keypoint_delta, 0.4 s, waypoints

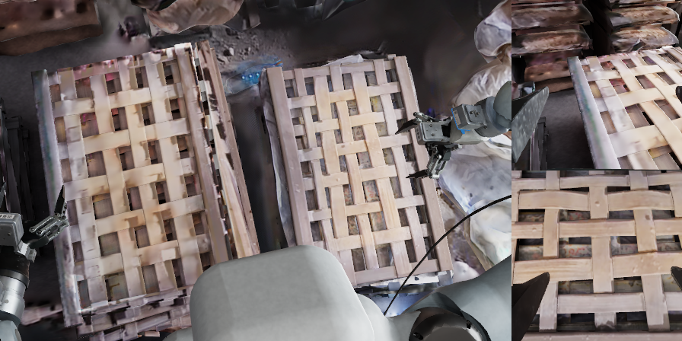R 317 1293 515, -58 81 -2, -17 -10 98, 101. L -386 1048 364, 5 24 97, 100 0 -5, 101. Camera 1588, 0 94 35, 100 0 0

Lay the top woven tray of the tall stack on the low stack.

R502502497501500494499501503
